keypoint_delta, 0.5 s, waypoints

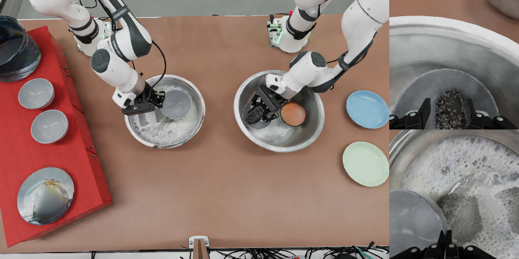R -154 892 419, 35 94 2, -94 35 -3, 5. L 265 979 403, -46 85 -25, -52 -3 85, 53. Camera 1046, -1 95 33, 100 1 0

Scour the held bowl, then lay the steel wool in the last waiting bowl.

R486586506498500498508497499 L544440433544514540532533599
